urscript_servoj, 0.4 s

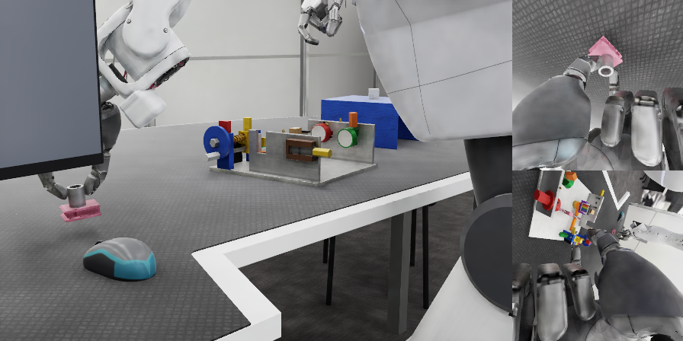R joints 126 -49 -44 77 -50 42 14, 460 -213 266, -51 41 -75, -85 -16 50, 26, tips -51 -79 195, -48 -112 195, -28 -79 94, -8 -80 88, 11 -86 81. L joints 125 -21 -117 106 22 -39 2, 331 496 59, -1 -6 -100, 31 95 -6, 19, tips -47 85 188, -47 115 190, -26 85 90, -5 87 85, 13 92 75. Camera -397 926 251, 67 -72 -20, -73 -68 0
servoj([2.2063, -0.8531, -0.7731, 1.3479, -0.8699, 0.7366, 0.2456]) # right
rq_move(186) # right
set_thumb([-0.051, -0.079, 0.195]) # right
set_index([-0.048, -0.112, 0.195]) # right
set_middle([-0.028, -0.079, 0.094]) # right
set_ring([-0.008, -0.080, 0.088]) # right
set_little([0.011, -0.086, 0.081]) # right
servoj([2.1888, -0.3689, -2.0481, 1.8548, 0.3904, -0.6856, 0.0325]) # left
rq_move(205) # left
set_thumb([-0.047, 0.085, 0.188]) # left
set_index([-0.047, 0.115, 0.190]) # left
set_middle([-0.026, 0.085, 0.090]) # left
set_ring([-0.005, 0.087, 0.085]) # left
set_little([0.013, 0.092, 0.075]) # left

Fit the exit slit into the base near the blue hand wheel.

rq_move(180) # right
set_thumb([-0.051, -0.080, 0.195]) # right
servoj([2.2368, -0.3495, -2.0443, 1.8812, 0.4126, -0.6046, 0.0417]) # left
rq_move(250) # left
set_thumb([-0.047, 0.084, 0.189]) # left
